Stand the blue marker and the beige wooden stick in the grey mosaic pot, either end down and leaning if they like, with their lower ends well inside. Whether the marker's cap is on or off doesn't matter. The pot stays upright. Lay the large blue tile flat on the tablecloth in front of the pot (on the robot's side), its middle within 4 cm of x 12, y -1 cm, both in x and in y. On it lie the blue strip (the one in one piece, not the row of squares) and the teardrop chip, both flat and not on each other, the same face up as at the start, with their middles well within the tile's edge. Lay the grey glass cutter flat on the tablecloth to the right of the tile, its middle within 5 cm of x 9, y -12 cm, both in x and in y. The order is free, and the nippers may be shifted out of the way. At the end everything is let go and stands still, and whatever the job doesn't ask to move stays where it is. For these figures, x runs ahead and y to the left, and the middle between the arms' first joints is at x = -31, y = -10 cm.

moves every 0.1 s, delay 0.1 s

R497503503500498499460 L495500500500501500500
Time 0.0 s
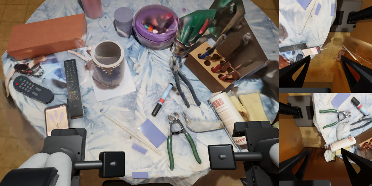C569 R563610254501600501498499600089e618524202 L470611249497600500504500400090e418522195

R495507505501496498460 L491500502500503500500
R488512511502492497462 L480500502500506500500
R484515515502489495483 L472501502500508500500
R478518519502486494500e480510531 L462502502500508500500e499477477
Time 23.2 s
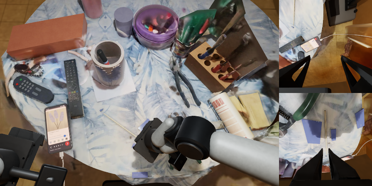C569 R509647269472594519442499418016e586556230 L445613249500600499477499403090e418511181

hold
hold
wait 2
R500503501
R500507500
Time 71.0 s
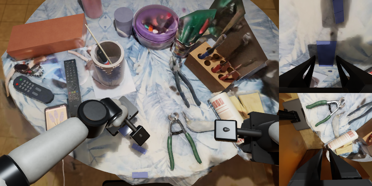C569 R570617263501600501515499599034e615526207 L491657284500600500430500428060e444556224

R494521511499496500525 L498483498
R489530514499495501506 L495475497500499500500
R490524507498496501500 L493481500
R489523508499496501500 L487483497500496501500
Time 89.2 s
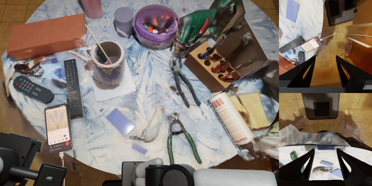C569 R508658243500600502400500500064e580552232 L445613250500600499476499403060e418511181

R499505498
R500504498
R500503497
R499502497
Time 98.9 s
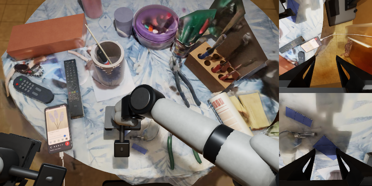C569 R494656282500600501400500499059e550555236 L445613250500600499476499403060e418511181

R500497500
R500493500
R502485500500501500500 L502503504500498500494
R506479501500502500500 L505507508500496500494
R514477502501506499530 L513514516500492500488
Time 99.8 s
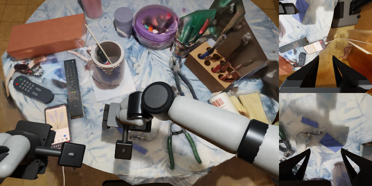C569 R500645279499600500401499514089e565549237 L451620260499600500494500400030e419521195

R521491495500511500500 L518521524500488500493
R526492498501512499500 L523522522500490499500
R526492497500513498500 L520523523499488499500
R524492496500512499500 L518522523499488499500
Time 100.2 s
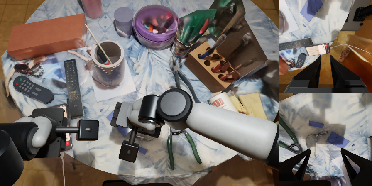C569 R507642278499600500404499530089e573547236 L457626269499600500509500400026e422529204

R523492496501512499500 L520522522499489499500
R524492495500512499500 L520523522499488500500
R523492496500512499500 L520521522500488500500
R524492497500512499500 L522522521500489499500
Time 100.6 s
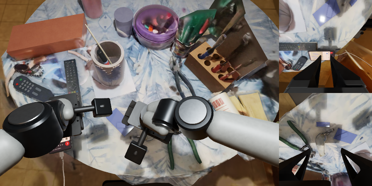C569 R515639276499600501411499546089e582543234 L463634279499600500526500403026e429541214

R524492495500513499500 L521523522499488499500
R523492495500512499500 L520522520499488499500
R526491494500514500500 L522521521500489499500
R529489493501517500500 L520522523500488500500
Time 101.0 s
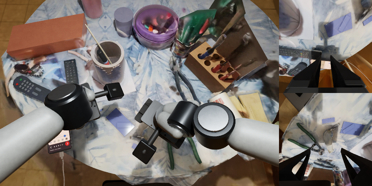C569 R523636274500600500421500562089e589540231 L470642289500600500542500409026e438551222

R521493496501511499500 L513515513500493500500
R521493496501511500500 L512510506499496499500
R523489494500516501500 L506509507499495500500
R533488493500519500500 L503507505500496501500
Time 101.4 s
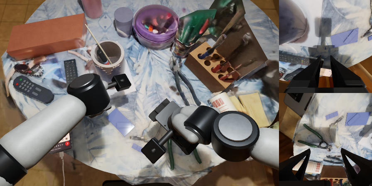C569 R531632271499600499435500576089e595536227 L474646295500600500551500414026e446556226

R534488495501519499500 L504504500
R532487494501519499500 L500503498
R530487493501518500500 L498502499
R531487494501519500500 L498502499
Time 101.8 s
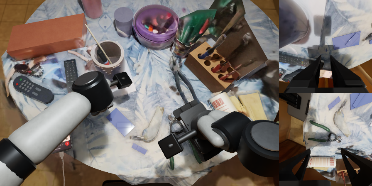C569 R544628268500600499458501591089e603531221 L475647295500600500551500414026e448557227

R532486495501519500500 L499502499
R531485496502519500500 L499502499
R531486494502519499500 L499502499
R529488494501517499500 L499502499
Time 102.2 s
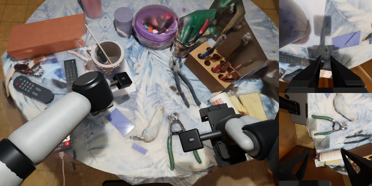C569 R557623266501600500485501599089e609527215 L475647295500600500551500414026e448557227

R524490495501514500500 L499502499
R519491497501512500500
R511495498501507500500
R508497498501505500500
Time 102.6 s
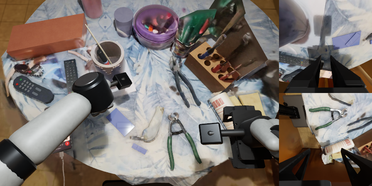C569 R564619265501600500501500600089e612525210 L475647295500600500551500414026e448557226

R508497497500506500500
R510496498500506500500
R509496499501505500500
R506497498501504500500
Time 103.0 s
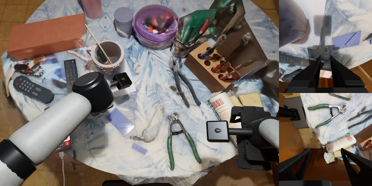C569 R567618264501600500508500600089e614524208 L475647295500600500551500414026e448557226

R505498498501503500500
R504499498501503500500
R505498499500503500500
R505498499500503500500
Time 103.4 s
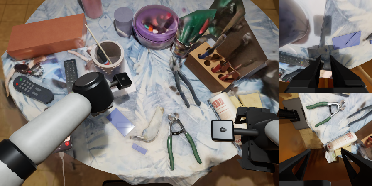C569 R569618263501600500512500599089e614523207 L475647295500600500551500414026e448557226

R505498499500503500500
R503499499
hold
hold
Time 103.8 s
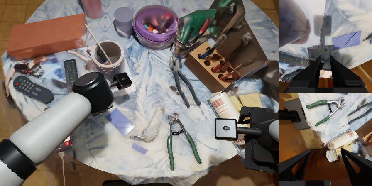C569 R570617263501600500515500599089e615523206 L475647295500600500551500414026e448558226

hold
L500503500
L499506499
L499513498
L498517498
L500513498
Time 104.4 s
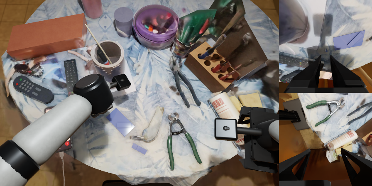C569 R570617263501600500515500599089e615523206 L474651294499600500553500415026e449559226

L502510499
L501509501
L500510499
L500508499
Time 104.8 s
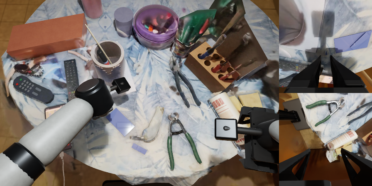C569 R570617263501600500515500599089e615523206 L474655293499600499552500415026e450562226

L501506500
L502505501
L502505500
L501505500
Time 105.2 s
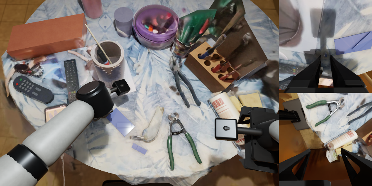C569 R570617263501600500515500599089e615523206 L474657293499600499552500415026e451563226

L500504501
L501504501
L501504501
L501504501
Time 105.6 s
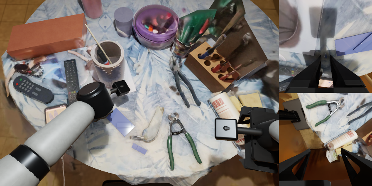C569 R570617263501600500515500599089e615523206 L474658293499600499553500415025e451563226

L501503500
L501503500
L501503500
L501503500
L501503500
L501503500
L501503500
L501503500
L501503500
L501503500
L502503500
L501503500
L501503500
L501503500
L501503500500502499495
L501503500500502499495
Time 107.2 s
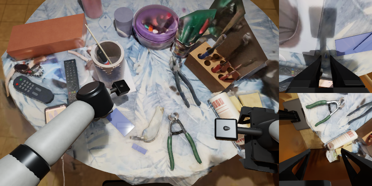C569 R570617263501600500515500599089e615523206 L473658293499600499553500415022e451563226

L502503499500502499491
L503503498500501499491
L502503498499501499493
L502503497499501499495
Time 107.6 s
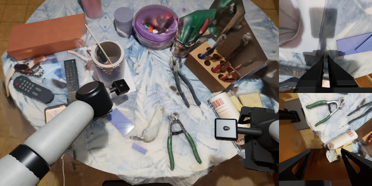C569 R570617263501600500515500599089e615523206 L473658294499600500552501415009e451563226

L502503497499501499495
L502502497499501499495
L502503497499501499495
L502503497499501499495
L502503497499501499506
L502502497
L502503497
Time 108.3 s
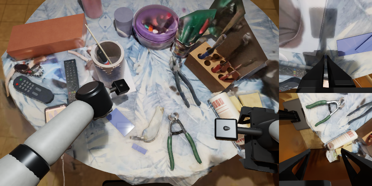C569 R570617263501600500515500599089e615523206 L473658294499600500552501415007e451563226

L502502498
L502502497
L502502497
L502503497
L502502498
L502502498
L502502498
L502502497
L502502498
L502502498
L502500497
L502497497
L504492496
L506486496500502500500
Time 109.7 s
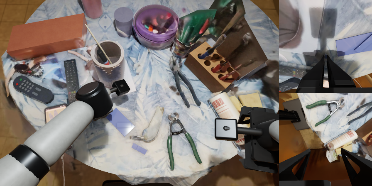C569 R570617263501600500515500599089e615523206 L475658293501600499551499414007e451563226

L511485494500505500500
L514485494500507500500
L511490495500505500500
L509493496500504500500
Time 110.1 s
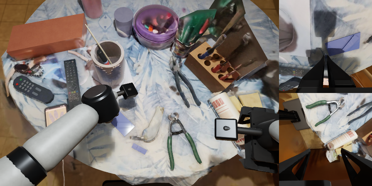C569 R570617263501600500515500599089e615523206 L481654290501600499543499410007e449561225

L507496496500504501500
L509496496500504500500
L508496497500503500500
L507495498501503500500
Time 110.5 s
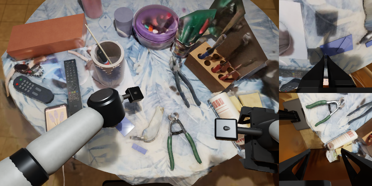C569 R570617263501600500515500599089e615523206 L484653289501600499540499408007e449561225

L505496498
L504497499500502500500
L501498499
L503497499500502501500
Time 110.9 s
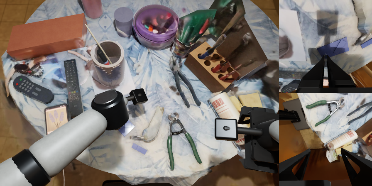C569 R570617263501600500515500599089e615523206 L486653287501600499537499407007e449561225

L504496499
L503496500
L503496501
L502497501
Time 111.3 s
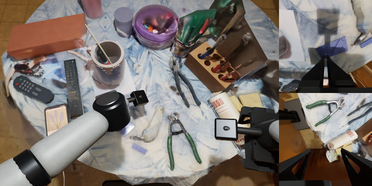C569 R570617263501600500515500599089e615523206 L486653287500600499537499407007e449561225

L501497501
L501497501
L501497501
L501497501
L501497502
L500498501
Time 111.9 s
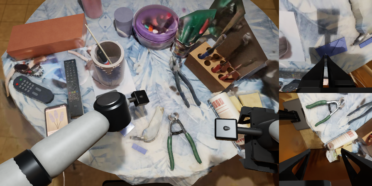C569 R570617263501600500515500599089e615523206 L486653287500600499536499407007e449561225

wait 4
L500502500500501500500
L499504501
L499507501
L499508500
